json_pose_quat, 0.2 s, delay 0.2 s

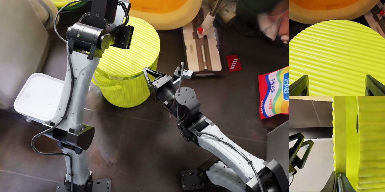R 320 -33 290, 85 53 -1, -1 0 -100, 5. L 425 42 367, 62 -28 -73, -40 -91 0, 64. Camera -102 19 1032, 41 -4 -91, -10 -100 0
{"right": {"position": [0.320, -0.033, 0.290], "rotation": [0.616, -0.621, 0.346, -0.340], "gripper": 0.005}, "left": {"position": [0.425, 0.042, 0.367], "rotation": [0.077, 0.910, -0.192, 0.359], "gripper": 0.064}}

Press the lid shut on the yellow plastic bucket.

{"right": {"position": [0.318, -0.027, 0.290], "rotation": [0.616, -0.622, 0.346, -0.339], "gripper": 0.000}, "left": {"position": [0.425, 0.045, 0.336], "rotation": [0.076, 0.911, -0.190, 0.357]}}
